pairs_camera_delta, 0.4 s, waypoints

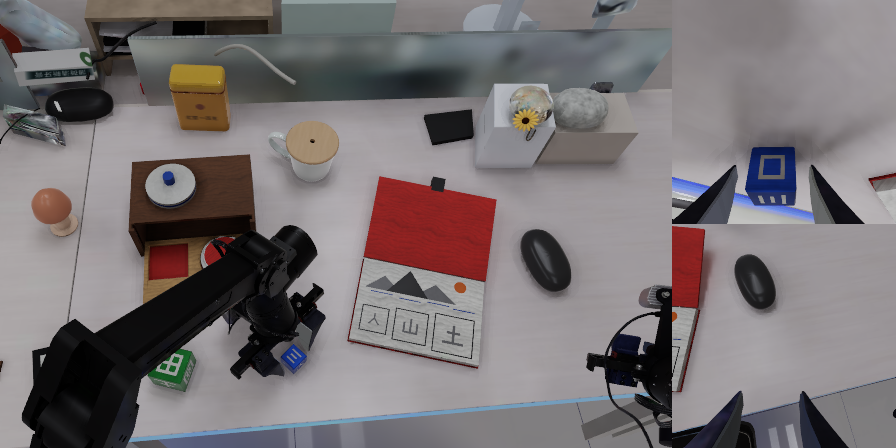R 383 158 742, 4 -17 98, 99 16 -2, 39. L -64 200 857, 18 68 71, 68 -61 41, 51. Camera 865, 7 -50 -86

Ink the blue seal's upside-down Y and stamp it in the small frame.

R: position x=+0 y=+0 z=+0 rotation rx=+0.0 ry=+0.1 rz=+0.0 grip=+1 | L: position x=+0 y=+0 z=+0 rotation rx=+0.0 ry=-0.1 rz=-0.3 grip=-51
